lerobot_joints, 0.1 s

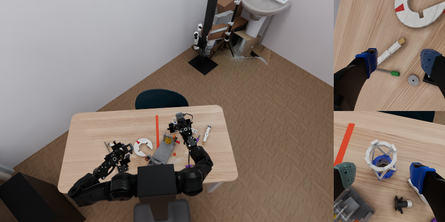R joints 39 30 -38 67 39 -7 -31, 437 -144 144, 69 14 -71, 20 -98 1, 73. L joints 0 -70 25 118 -22 -15 36, 261 194 175, 57 -17 -80, -78 -40 -47, 59. Camera -162 -38 1334, 50 -3 -86, -8 -100 -1
{"right_j1.pos": 39.1, "right_j2.pos": 29.8, "right_j3.pos": -38.1, "right_j4.pos": 67.4, "right_j5.pos": 38.7, "right_j6.pos": -7.4, "right_j7.pos": -30.8, "right_grip.pos": 77, "left_j1.pos": -0.2, "left_j2.pos": -69.8, "left_j3.pos": 25.2, "left_j4.pos": 117.6, "left_j5.pos": -22.2, "left_j6.pos": -15.1, "left_j7.pos": 35.6, "left_grip.pos": 62}

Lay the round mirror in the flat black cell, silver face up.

{"right_j1.pos": 39.1, "right_j2.pos": 29.8, "right_j3.pos": -38.1, "right_j4.pos": 67.4, "right_j5.pos": 38.7, "right_j6.pos": -7.4, "right_j7.pos": -30.8, "right_grip.pos": 78, "left_j1.pos": -1.9, "left_j2.pos": -67.7, "left_j3.pos": 23.8, "left_j4.pos": 117.9, "left_j5.pos": -29.5, "left_j6.pos": -12.8, "left_j7.pos": 43.6, "left_grip.pos": 63}
